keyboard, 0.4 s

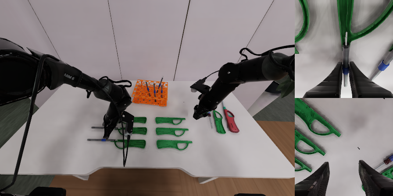R 235 388 294, -9 99 9, 75 1 66, 46. L -184 462 265, -44 90 0, -1 -1 -100, 9. Camera 479, 0 70 71, 100 -1 0

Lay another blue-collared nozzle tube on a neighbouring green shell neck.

L> a1 f1 s1 z15
